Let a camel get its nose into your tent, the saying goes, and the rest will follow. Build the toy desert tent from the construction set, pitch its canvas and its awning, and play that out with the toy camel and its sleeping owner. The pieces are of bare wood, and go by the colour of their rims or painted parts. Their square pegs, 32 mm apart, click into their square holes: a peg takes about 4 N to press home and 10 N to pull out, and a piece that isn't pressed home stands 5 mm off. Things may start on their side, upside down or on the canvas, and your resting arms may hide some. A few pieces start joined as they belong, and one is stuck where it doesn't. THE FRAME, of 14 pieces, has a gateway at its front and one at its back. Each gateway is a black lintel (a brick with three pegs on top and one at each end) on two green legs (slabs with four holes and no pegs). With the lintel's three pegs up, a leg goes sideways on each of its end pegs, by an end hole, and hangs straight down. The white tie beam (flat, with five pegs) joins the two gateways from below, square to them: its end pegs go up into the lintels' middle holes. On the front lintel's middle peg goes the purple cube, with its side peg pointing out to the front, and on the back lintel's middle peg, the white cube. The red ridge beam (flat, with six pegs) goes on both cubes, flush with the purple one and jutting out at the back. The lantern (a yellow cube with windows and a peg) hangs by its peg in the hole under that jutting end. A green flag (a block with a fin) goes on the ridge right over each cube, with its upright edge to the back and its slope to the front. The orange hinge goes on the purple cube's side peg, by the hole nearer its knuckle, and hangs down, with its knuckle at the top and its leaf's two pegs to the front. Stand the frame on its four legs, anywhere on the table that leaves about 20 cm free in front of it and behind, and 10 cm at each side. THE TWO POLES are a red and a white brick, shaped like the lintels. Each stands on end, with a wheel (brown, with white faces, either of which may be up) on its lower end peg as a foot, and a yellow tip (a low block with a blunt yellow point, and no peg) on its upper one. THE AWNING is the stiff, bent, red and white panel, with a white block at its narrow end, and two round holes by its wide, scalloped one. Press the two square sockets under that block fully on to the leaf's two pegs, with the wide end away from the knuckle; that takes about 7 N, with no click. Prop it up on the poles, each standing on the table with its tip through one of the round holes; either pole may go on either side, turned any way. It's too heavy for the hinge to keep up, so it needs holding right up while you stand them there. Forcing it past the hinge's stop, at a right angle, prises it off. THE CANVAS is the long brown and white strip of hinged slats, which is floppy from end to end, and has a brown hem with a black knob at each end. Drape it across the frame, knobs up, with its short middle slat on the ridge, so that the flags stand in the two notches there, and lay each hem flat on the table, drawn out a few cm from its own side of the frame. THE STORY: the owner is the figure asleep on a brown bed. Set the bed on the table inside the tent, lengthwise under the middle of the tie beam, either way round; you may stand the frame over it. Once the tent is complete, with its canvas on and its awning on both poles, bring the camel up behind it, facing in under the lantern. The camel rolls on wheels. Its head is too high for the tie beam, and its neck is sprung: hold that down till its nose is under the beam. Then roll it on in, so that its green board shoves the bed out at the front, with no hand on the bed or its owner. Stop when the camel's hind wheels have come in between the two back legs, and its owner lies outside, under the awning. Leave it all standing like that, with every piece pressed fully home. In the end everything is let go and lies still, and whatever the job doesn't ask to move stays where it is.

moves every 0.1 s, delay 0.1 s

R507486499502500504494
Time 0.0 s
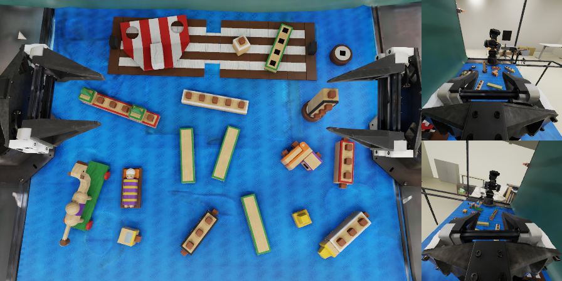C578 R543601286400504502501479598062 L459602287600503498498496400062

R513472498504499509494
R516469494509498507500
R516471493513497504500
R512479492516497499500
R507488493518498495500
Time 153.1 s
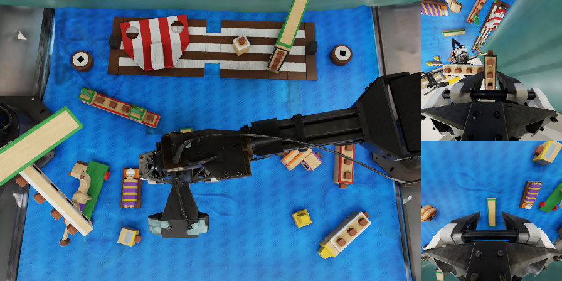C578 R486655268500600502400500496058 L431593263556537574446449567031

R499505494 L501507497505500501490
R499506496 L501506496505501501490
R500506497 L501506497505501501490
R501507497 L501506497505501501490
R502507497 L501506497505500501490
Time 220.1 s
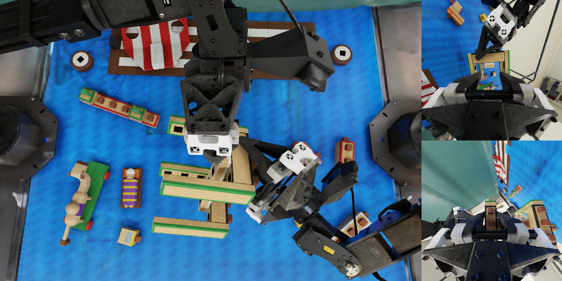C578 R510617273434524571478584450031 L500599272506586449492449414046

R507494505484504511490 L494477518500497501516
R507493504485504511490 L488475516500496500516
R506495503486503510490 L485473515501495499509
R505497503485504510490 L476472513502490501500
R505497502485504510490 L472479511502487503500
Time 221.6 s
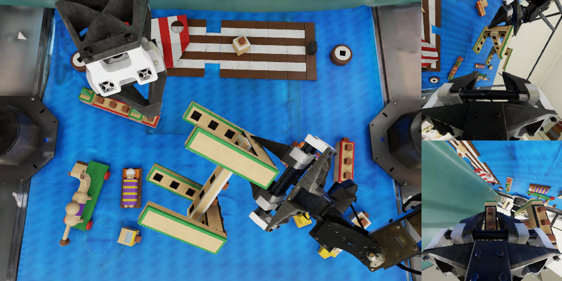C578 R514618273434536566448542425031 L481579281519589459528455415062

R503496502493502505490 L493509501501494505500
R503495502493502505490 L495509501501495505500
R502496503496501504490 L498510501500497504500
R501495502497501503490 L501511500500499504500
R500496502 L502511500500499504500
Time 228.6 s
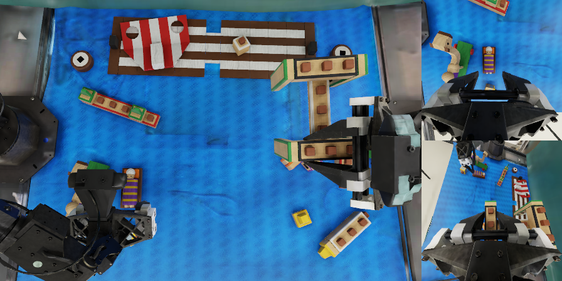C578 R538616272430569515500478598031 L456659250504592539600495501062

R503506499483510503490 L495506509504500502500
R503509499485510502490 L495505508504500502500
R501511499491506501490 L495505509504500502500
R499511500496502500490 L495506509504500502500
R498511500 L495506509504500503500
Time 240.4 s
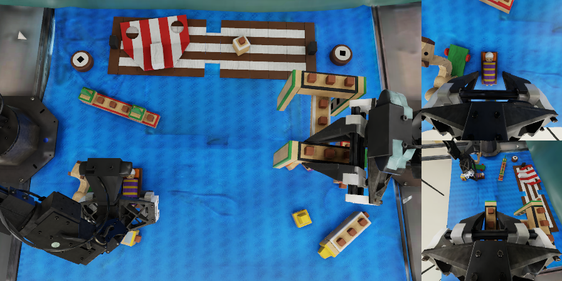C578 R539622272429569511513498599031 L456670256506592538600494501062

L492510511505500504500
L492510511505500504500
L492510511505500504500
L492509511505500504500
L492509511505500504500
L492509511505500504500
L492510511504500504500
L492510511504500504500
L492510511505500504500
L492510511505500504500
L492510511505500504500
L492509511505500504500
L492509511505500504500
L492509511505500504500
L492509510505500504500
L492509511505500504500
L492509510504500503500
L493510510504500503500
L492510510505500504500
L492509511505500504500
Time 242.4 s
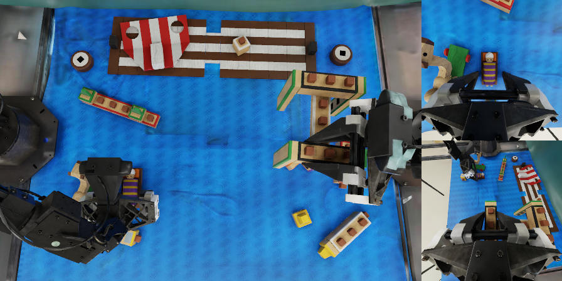C578 R539622272429569511513498599031 L455670256506592538600494501062

L492509511505500504500
L492509510505500504500
L492509511505500504500
L493509510505500503500
L493509510504500503500
L492509510504500504500
L492509510504500504500
L492509510505500504500
L492509510505500503500
L493509510505500503500
L493509510505500504500
L492510510505500504500
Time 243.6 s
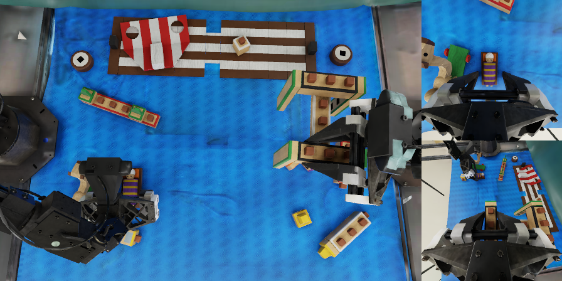C578 R539622272429569511513498599031 L455670256505592538600494501062

L492509511505500504500
L493509510504500504500
L492510510504500504500
L493509510504500503500
L492509510505500504500
L492509510505500504500
L492509510505501504500
L492509510505501504500
L493510510505500503500
L495506506503500502500
L498503503501501501500
L497504504
L497504504
L496505506503500502500
L496504506503500502500
L496505506503500502500
L496504506503500502500
L496505507504500502500
L496505506503500502500
L496504506503500502500
L496505506503501502500
L496505507503500502500
L496505506503501502500
L496505506503501502500
L496505506503500502500
L496505507504500502500
L496505506503501502500
L496505507503500502500
L496505507504500502500
L496505506503501502500
L496505506503501502500
L496506509503500502500
L494507511503501502500
L495507511504500502500
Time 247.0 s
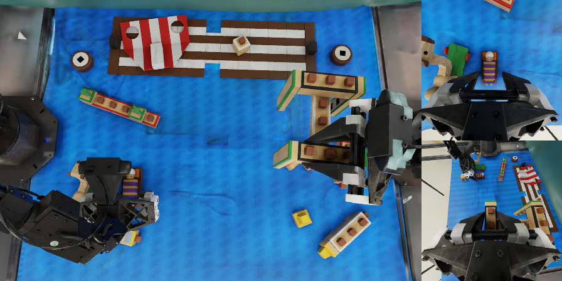C578 R539622272429569511513498599031 L456670255506593536600492501062

L494507511504500503500
L493507510504500503500
L493507510504500503500
L493507510504500503500
L493507510504500503500
L493507510504500503500
L493507510504500503500
L493507510504500503500
L493507510504500503500
L493507510504500503500
L493507510504500503500
L493507510504500503500
L493507510504500503500
L492508511504500503500
L491509512504500503500
L491509512504500503500
L492507511504500503500
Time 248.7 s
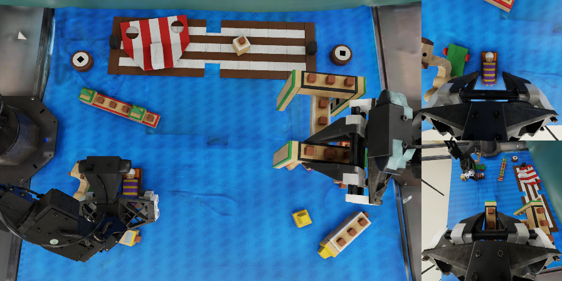C578 R539622272429569511513498599031 L455670256506593536600493501062

L493507510504500503500
L493507510504500503500
L493507511504500503500
L493507511504500503500
L493507510504500503500
L493507510504500503500
L493507510504500503500
L493507510504500503500
L493507510504500503500
L493507510504500503500
L493507510504500503500
L493507510504500503500
L493507510504500503460
L493507510504500503460
L493507510504500503460
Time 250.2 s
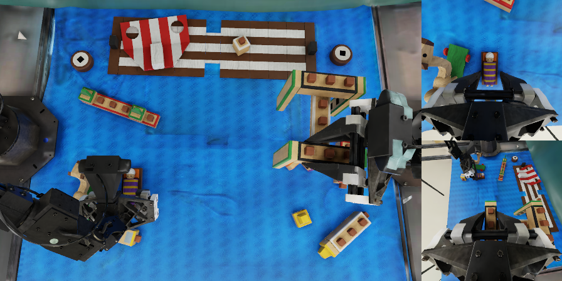C578 R539622272429569511513498599031 L455670256506593536600493501043

L493507510504500503460
L493507510504500503460
L493507510504500503460
L493507510504500503490
L493507510504500503490
L493507509504500503490
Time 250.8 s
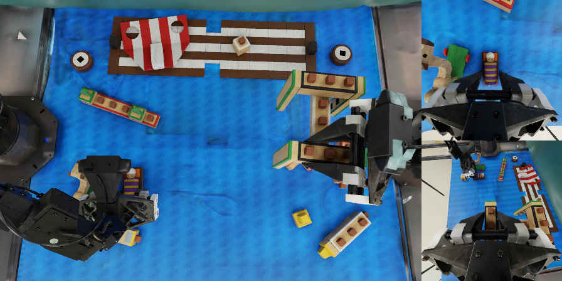C578 R539622272429569511513498599031 L455670256507593537600492501043

L494506508503500503490
L494506508503500502490
L494506508503500502490
L494506507503500503490
L494506507503500503490
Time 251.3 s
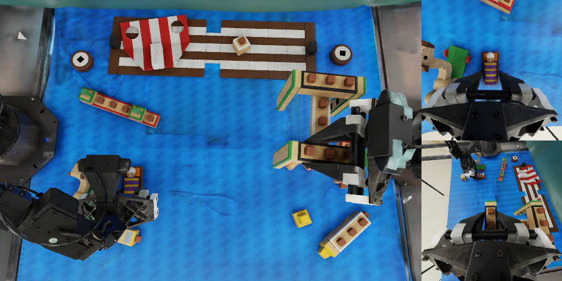C578 R539622272429569511513498599031 L455670257507593537600492500043

L494506507503500503490
L494506506503499503490
L494506506503499503490
L494507507503500503490
L495507506502500503490
L494507506503500503490
L494507506503499503490
L497493504501500501490
L499479503500500500490
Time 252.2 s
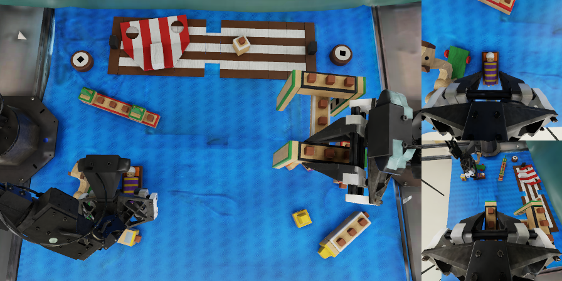C578 R539622272429569511513498599031 L455670257506592538600493501043

L505472504
L510473506
L522483512501499501490
L531492518501499502490
L532499519
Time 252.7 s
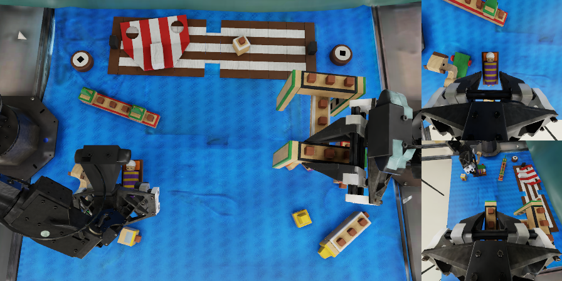C578 R539622272429569511513498599031 L460660261506593537600494501043

L533502520501500502490
L536501519
L539501521500502501490
L527501515
L527501515
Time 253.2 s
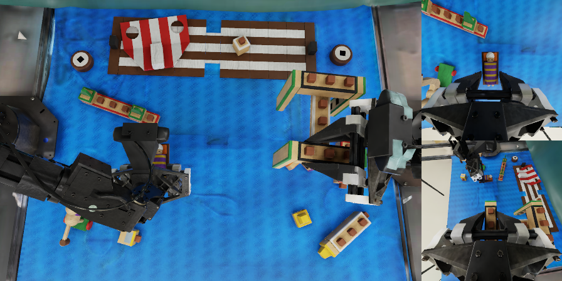C578 R539622272429569511513498599031 L473660269504593537600496501043

L532501516501503500490
L538500521501504500490
L528500516
L528501516501502500490
L531501516501504500490
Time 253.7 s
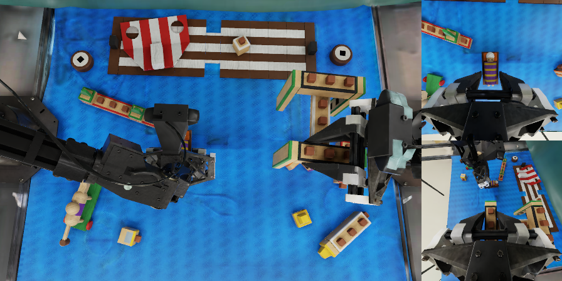C578 R539622272429569511513498599031 L485660277505593537600496497043

L532501517501504500490
L524501515
L520502513501502499490
L518504510501503499490
L517504510501503499490
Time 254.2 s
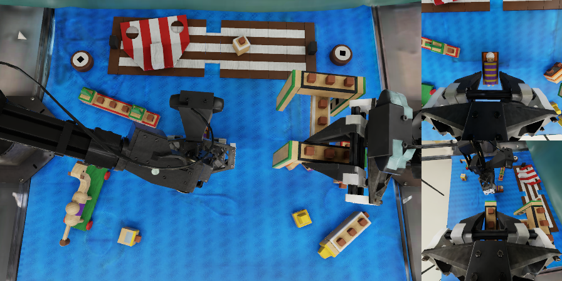C578 R539622272429569511513498599031 L494661282507593536600496493043

L515504508
L512503506
L509504504
L506506502
L506507502
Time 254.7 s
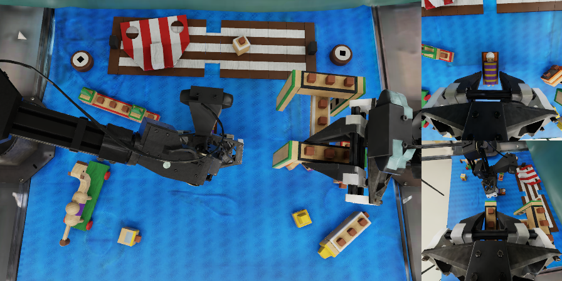C578 R539622272429569511513498599031 L498663284507593536600496491043

L506508502501502500490
L505509502
L505506502
L504503502
L504501501
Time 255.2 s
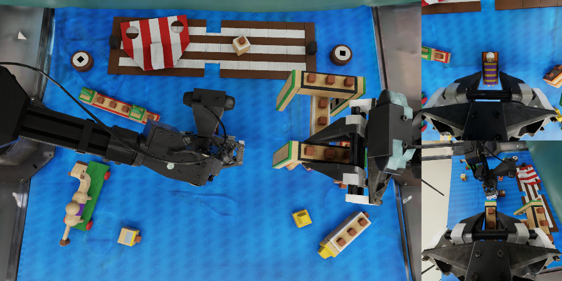C578 R539622272429569511513498599031 L498665284507593537599496490043

L504500501
L504500502
L504500501
L504500501
L503500501
L502500501
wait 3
L501504500
L500507499499500499490
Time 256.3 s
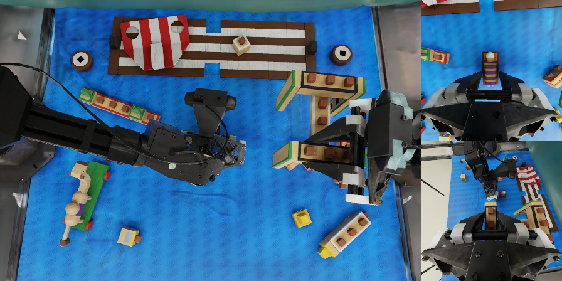C578 R539622272429569511513498599031 L499666285508592537599496489043

L500508497498501498490
L498508498
L495510498
L494510498499500501490
L493511498
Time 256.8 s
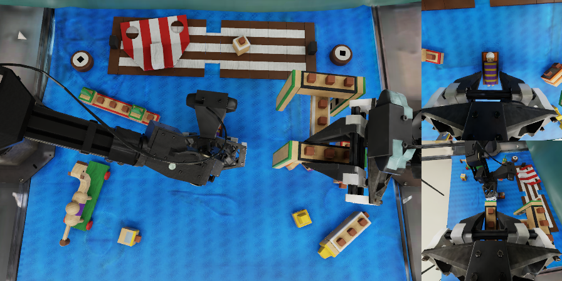C578 R539622272429569511513498599031 L500668284511593535599493488044

L494509498
L494506499
L494505499
L494505499
L494504499
L494505499
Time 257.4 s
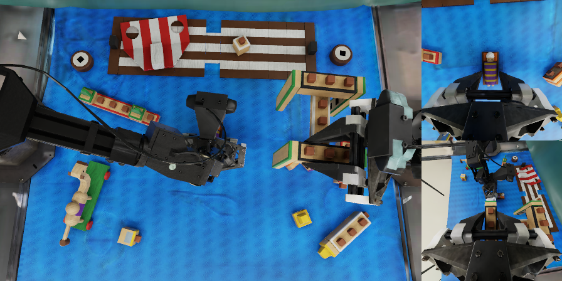C578 R539622272429569511513498599031 L500669284511593535599493487044

L496503499
L497502499
L498502499
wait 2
L499500500499500500517
L499500499499500500517
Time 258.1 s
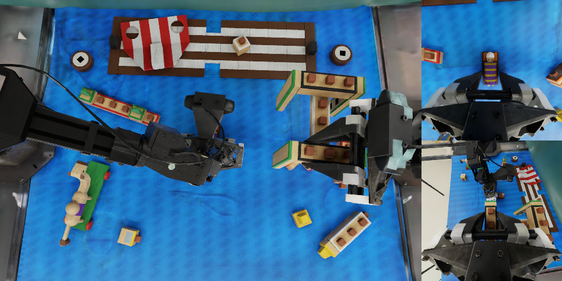C578 R539622272429569511513498599031 L499670284510593535599494488044

L499500500499500500514
hold
hold
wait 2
L502483496500500498500
L503470492500500497500
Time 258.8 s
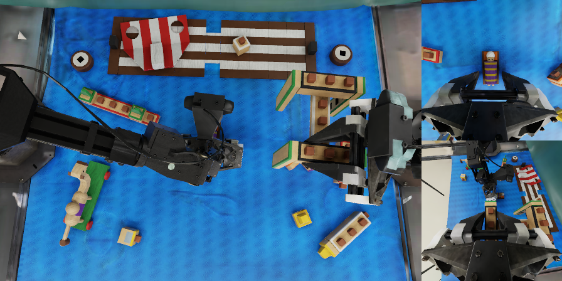C578 R539622272429569511513498599031 L499670284510594534599494488059

L504468491500500496500
L500464489498501496500
L492462487497501498500
R509488501497498505490 L478456488495501498500
R519477503494497511490 L467455490493502498500
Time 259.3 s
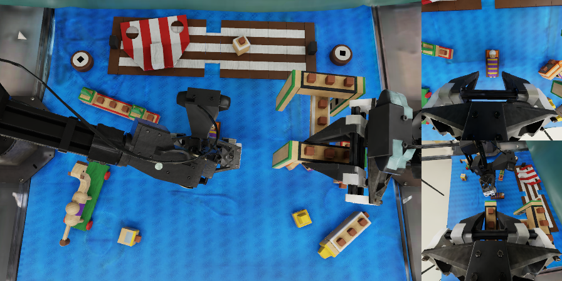C578 R540621272428568510513499599031 L495657281511594532599492489059

R514475504494497512490 L463460493492502498500
R505480503496497510490 L465465494493502498500
R498485503498498508490 L468471495494502498500
R484493504500500504490 L469473495493502497500
R470500503502501500490 L469473495493502496500
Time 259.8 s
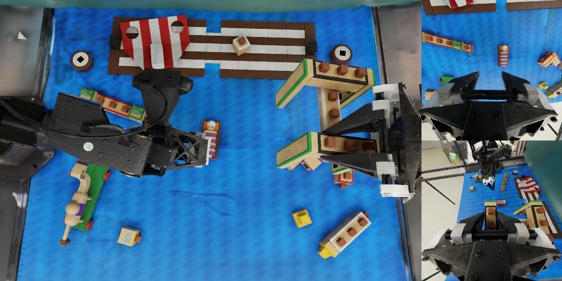C578 R541611274418557503509507599031 L480642278515597521598487487059

R462502502504502498490 L470473496493502496500
R459503501503501498490 L469474496493502495500
R458506499503501497490 L469475496492502494500
R459507500502501497490 L470475497492502494500
R460509500502501497490 L471476497493502494500
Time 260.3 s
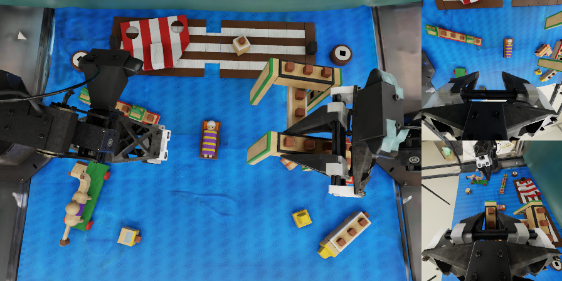C578 R525616274421561508512501599031 L467629276524597509596477486059

R459510500502500497490 L471476498493502493500
R459510499501500498490 L471477497492502492500
R459511499500500498490 L472478497492502492500
R460512498500500498490 L473479497493502491500
R462511499 L475481498493502492500
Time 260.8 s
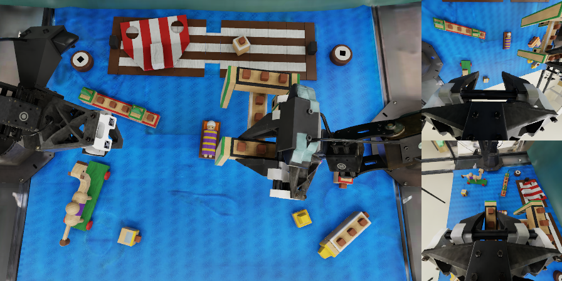C578 R508623274426566510512498599031 L453617275538592497592462487059

R463514499501500499490 L480488497494503493500
R465514498500500499490 L485494498496502495500
R469512499500501499490 L489499497497502497500
R475509500 L495506497
R481508500500501500490 L500512498
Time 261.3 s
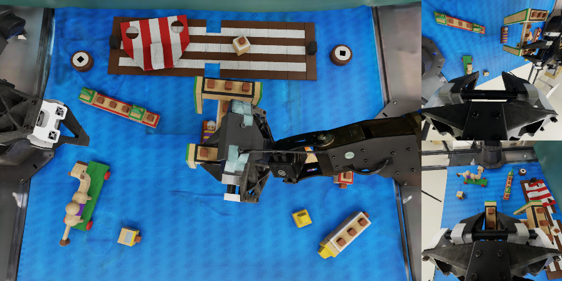C578 R494632273429569511512496599031 L445612274547588490587452487059

R485505500 L503514499
R487502500 L504513499
R490499500 L503510499
R493497501 L503506499
R496498501 L503504499
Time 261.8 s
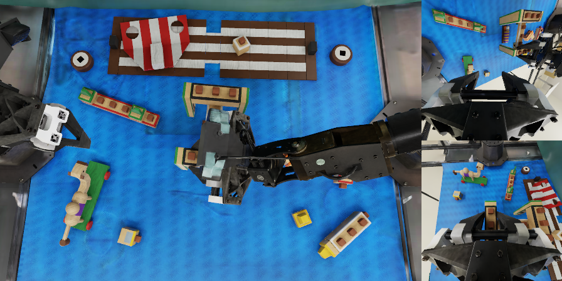C578 R490637272430570512512495599031 L445616274547588490587452487059

R496498501 L503504499
R497500501 L503504499
R498501502 L503504499
R499500502 L504503499
R500498502 L504503499
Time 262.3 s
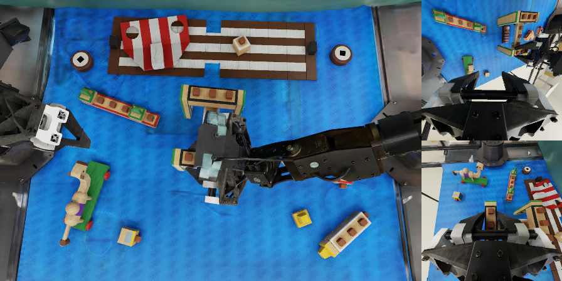C578 R489639272429569512512495599031 L445616274547588490587452487059

R501497502 L504504499
R501497503 L503504499
R501497503 L504503499
R501497503 L504503499
R502496502 L504503499
R502496502 L503504499
R502496502 L503504499
R502496502 L503503499
R502496502 L503503499
R501495501 L503502499
R500494501 L503502499
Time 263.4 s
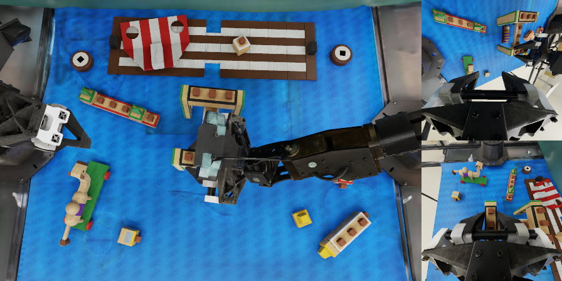C578 R489640273429569512512495599031 L445616274547588490587452487059

R500495500 L503503499
R500494500 L503503499
R500494500 L502502499
R500494500 L502502499
R500494500 L502502499
R500494500 L503502499
R500497500 L502502499
L502502499
L502501499
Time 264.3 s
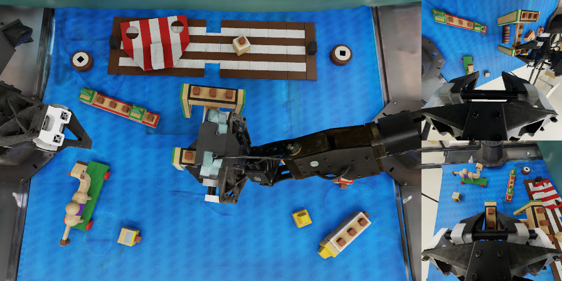C578 R489639273428569512512496599031 L445616274546588490587453487059

L502501499
L502501499
L502501499
L502501499
R500504500500500499490 L502501499
R500506500 L502501499
R500509500501500499490
R500510501
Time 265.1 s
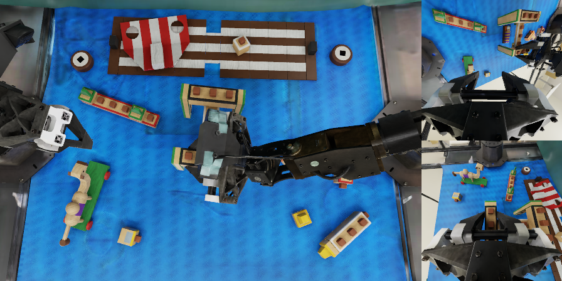C578 R489639273428568512513496599031 L445616274546588490587453487059

R500513500
R500515500501500497490
R500517500502500497490
R500514499
R500511499
